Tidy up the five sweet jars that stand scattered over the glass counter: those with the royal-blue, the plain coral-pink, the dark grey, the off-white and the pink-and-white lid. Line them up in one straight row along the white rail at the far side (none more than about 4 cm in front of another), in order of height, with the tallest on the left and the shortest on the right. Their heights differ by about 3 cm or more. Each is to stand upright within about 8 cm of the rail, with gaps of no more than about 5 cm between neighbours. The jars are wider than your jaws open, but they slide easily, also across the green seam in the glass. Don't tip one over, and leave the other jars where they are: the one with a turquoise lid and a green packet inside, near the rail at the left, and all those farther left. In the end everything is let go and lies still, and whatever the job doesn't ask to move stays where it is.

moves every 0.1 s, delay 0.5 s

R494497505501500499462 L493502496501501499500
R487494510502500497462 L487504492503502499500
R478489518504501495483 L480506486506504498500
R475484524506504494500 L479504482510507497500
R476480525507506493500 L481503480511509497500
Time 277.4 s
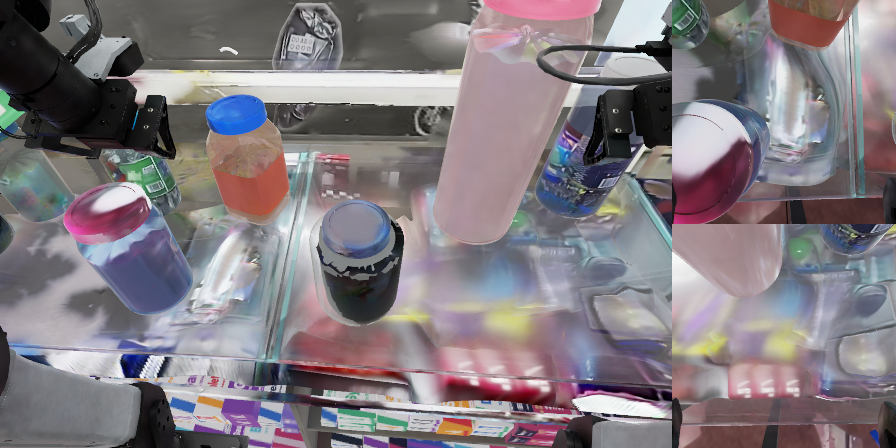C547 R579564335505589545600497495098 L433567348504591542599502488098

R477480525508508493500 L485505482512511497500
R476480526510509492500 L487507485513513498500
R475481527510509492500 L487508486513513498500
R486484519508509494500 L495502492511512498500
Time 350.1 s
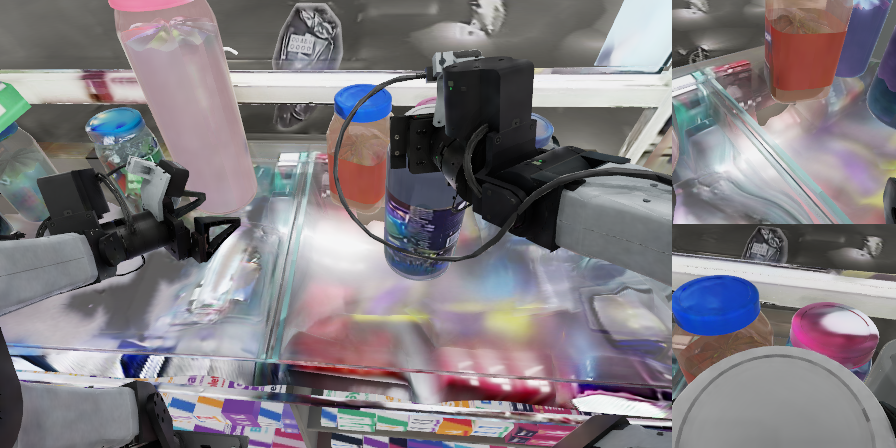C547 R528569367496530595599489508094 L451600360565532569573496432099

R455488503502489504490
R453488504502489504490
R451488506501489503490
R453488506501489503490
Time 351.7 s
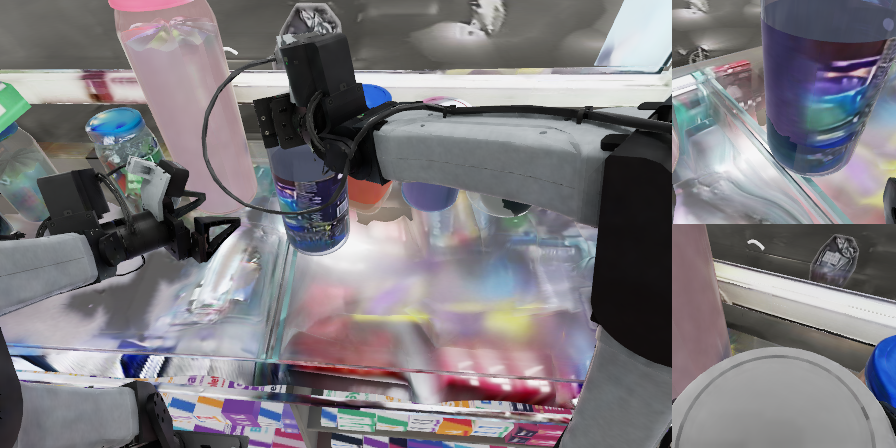C547 R479569383469530590593491535094 L451600360565532569573496432099

R494492530501495501490
R498492532501495501490
R500493525502496501490
R504494523502497501490
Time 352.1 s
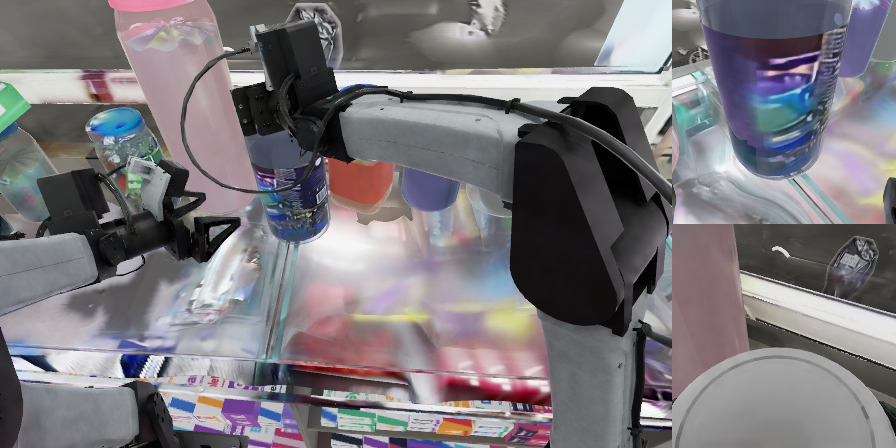C547 R468569392462530588591492542094 L451600360565532569573496432099

R505495522
R505495519
R507496519
R508497518
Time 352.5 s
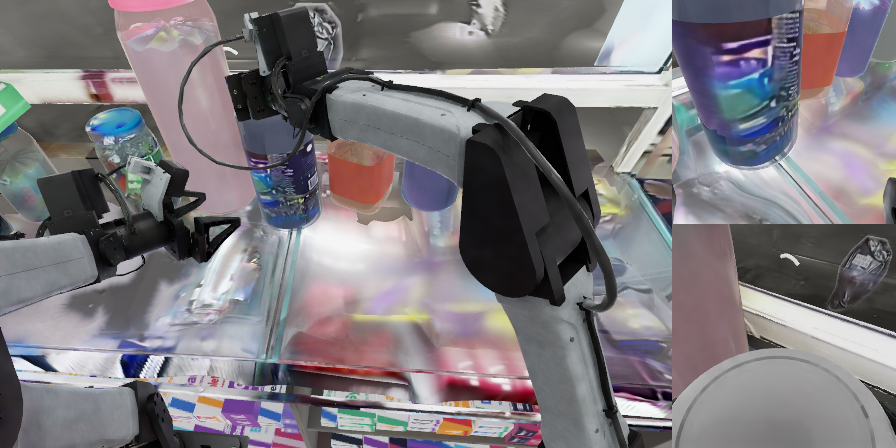C547 R465568401458530586589494546094 L451600360565532569573496432099

R508498516
R510498516
R510499515502500497490
R510499514502500497490
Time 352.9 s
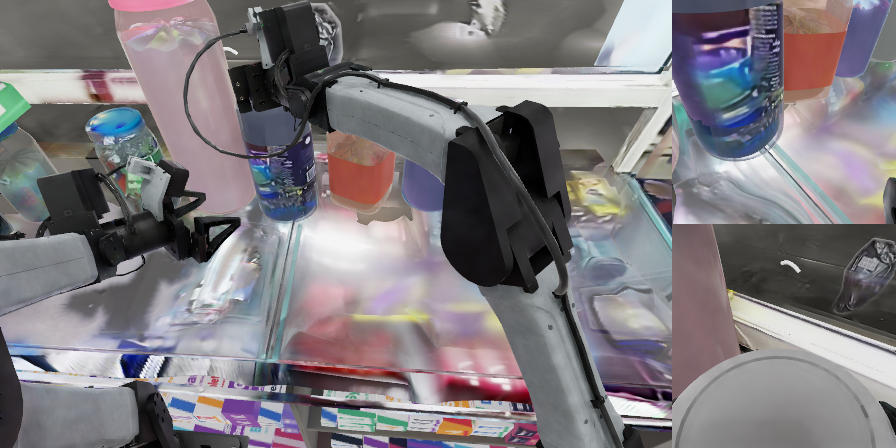C547 R464568407456529585588495547094 L451600360565532569573496432099

R510502513502500497490
R511505512501501497490
R511506511501501497490
R511507510501501497490
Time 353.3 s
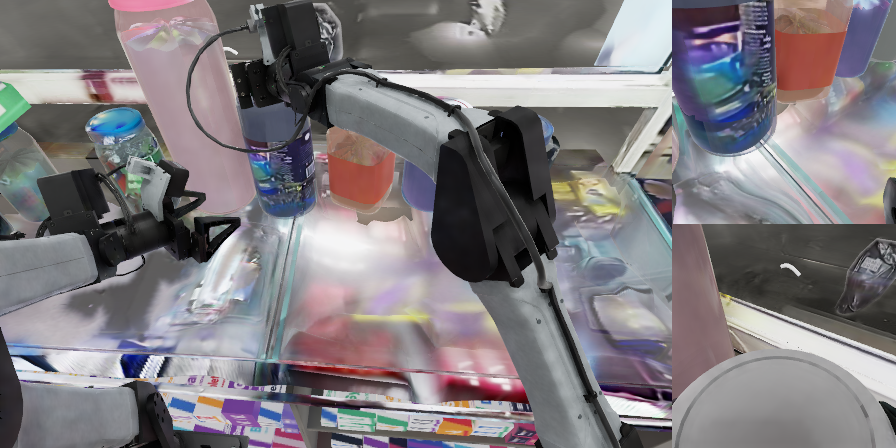C547 R463568410455529584587496548094 L451600360565532569573496432099

R511507510501501497490
R511508510501502497490
R511508509501502497490
R511508509501502497490
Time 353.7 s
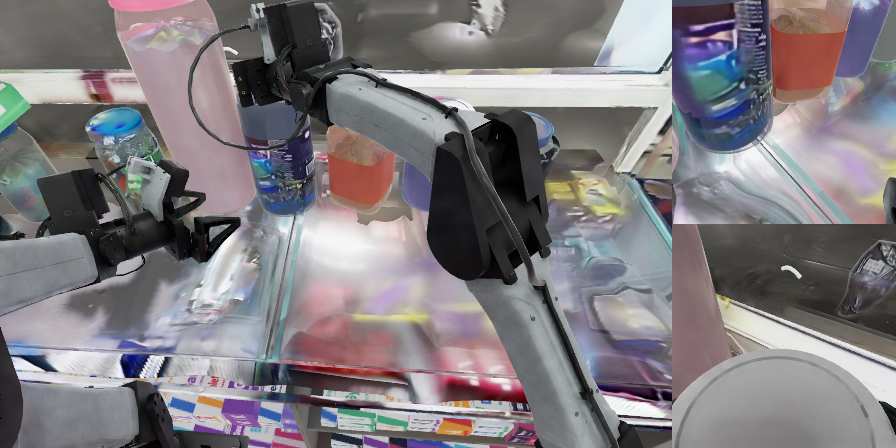C547 R463568411454528584587496549094 L451600360565532569573496432099

R512508509500502497490
R512508508500502497490
R511507508500502497490
R510507507500502497490
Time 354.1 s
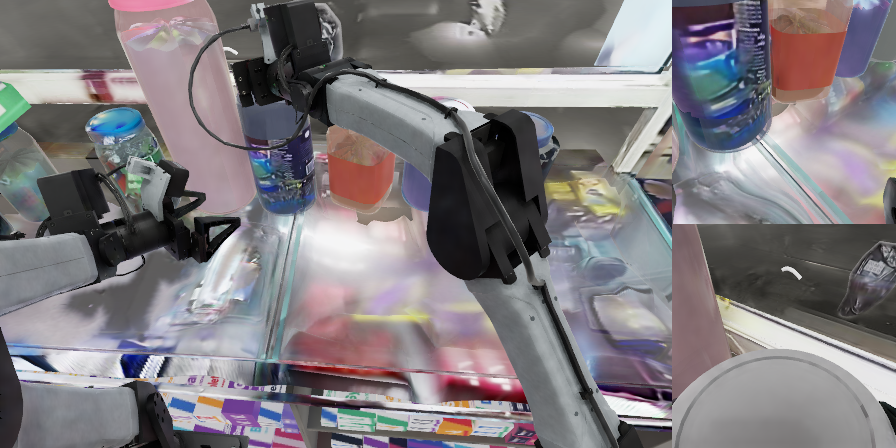C547 R463568411454528584587496549094 L451600360565532569573496432099

R509507505500502497490
R507507504500502497490
R505506503499502497490
R504506501499501497490
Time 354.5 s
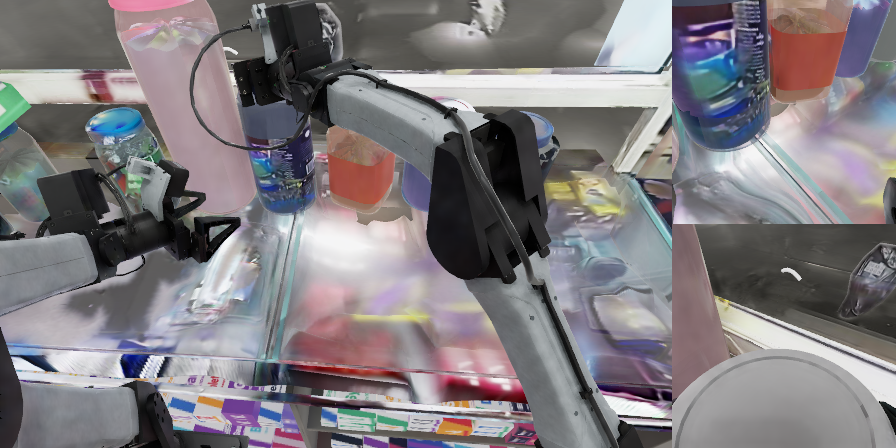C547 R463568412453527584587496550094 L451600360565532569573496432099

R504506501499501497490
R504505501499501497490
R503505501499501497490
R503504501
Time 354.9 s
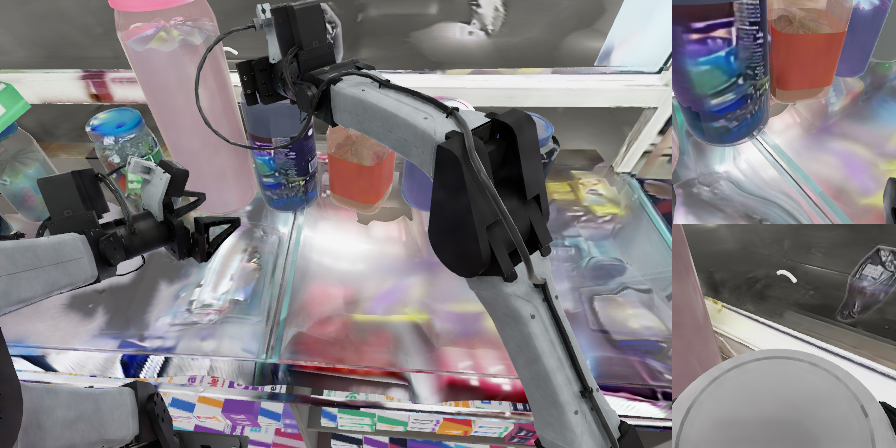C547 R465568413454526584587495549094 L451600360565532569573496432099

R503503502
R503503501500501498514
R503503502500501498505
R503503502
R499499501500501503500
R496498499499500505500
R494498498499499505500
R495496498499500504500
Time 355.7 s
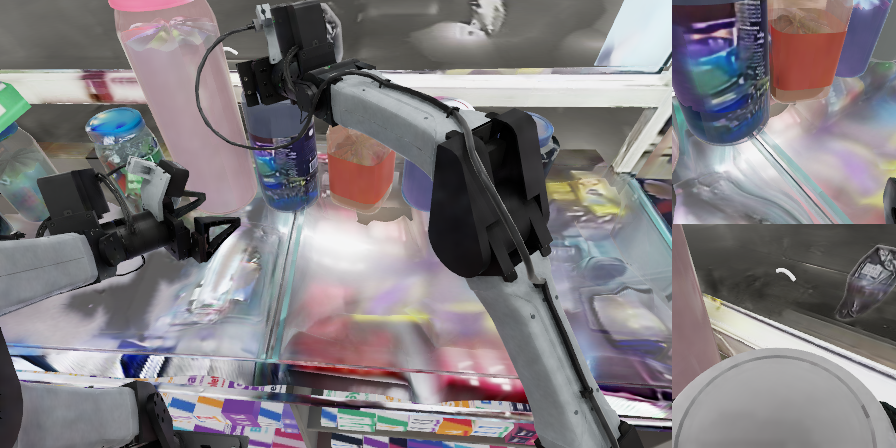C547 R465569413455528584587493549096 L451600360565532569573496432099

R495493498499500504500
R497484495500500503500
R498474492
R502465483
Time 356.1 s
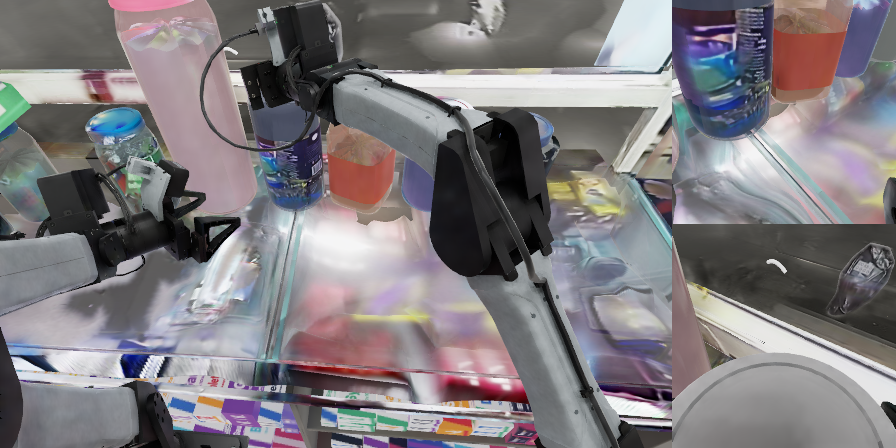C547 R467570414457529585587489548098 L451600360565532569573496432099

R506457475502499503500
R511452464503499504500
R514447456504498504500
R509447461505498505500
